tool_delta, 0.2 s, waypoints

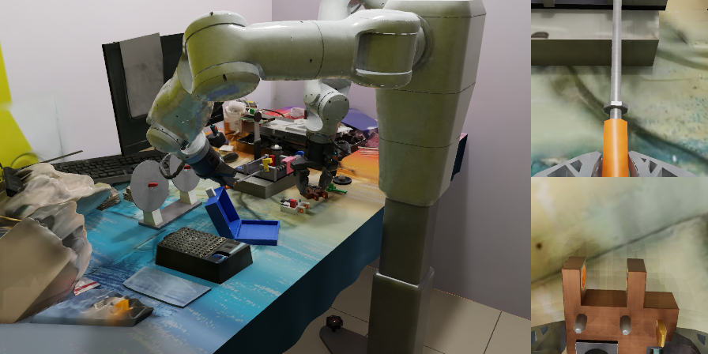R 123 496 1181, -8 98 16, -90 0 -43, 52. L -98 454 1101, 40 75 52, 80 0 -60, 12. Camera 522, 0 36 93, 100 1 0

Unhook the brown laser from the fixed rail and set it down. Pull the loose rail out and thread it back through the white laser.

R502502507499500500459 L500500500500500500488
